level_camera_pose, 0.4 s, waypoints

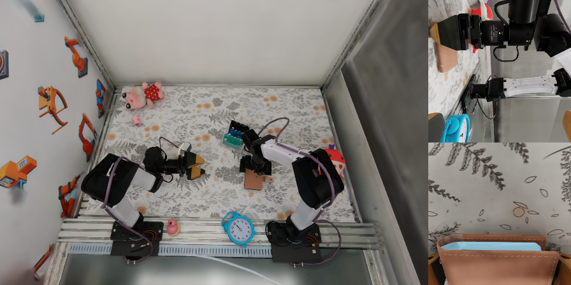R 164 934 369, 0 100 -1, 99 0 -13, 78. L -59 805 338, 100 1 -2, 1 -100 2, 92. Camera 946, -1 87 48, 100 1 0
R541734342500600499599500487078 L485701335600501498501400502092

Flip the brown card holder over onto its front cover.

R541734341499600498599501487072 L485701335600501498501400502093
